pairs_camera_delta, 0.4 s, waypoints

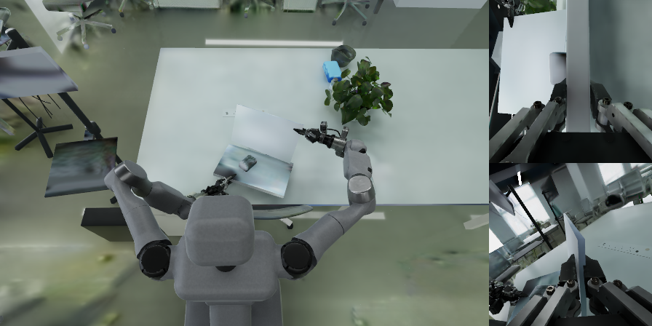R 252 -169 1349, -91 -35 23, 40 -56 72, 10. L -52 71 1409, 74 -48 47, -8 63 77, 24. Camera 1325, 1 -48 -88

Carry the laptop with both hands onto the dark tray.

R: position x=-23 y=-4 z=-64 rotation rx=+8.8 ry=+0.3 rz=-2.8 grip=-10 | L: position x=-14 y=-11 z=-18 rotation rx=+7.4 ry=+2.2 rz=-1.7 grip=-24
